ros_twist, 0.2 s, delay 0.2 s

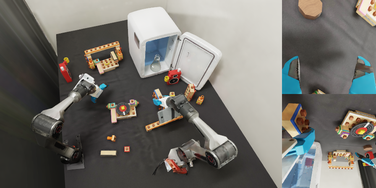R 307 -187 121, 47 17 -87, -34 94 0, 42. L 388 188 76, 47 1 -88, 69 -63 36, 119. Camera -191 -45 1030, 51 -3 -86, -3 -100 1

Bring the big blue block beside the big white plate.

right_twist: {linear: {x: -0.178, y: 0.206, z: -0.022}, angular: {x: -0.06, y: -0.01, z: 1.05}}
right_gripper: {position: 0.000}
left_twist: {linear: {x: 0.000, y: 0.000, z: 0.000}, angular: {x: 0.00, y: 0.00, z: 0.00}}
left_gripper: {position: 0.120}
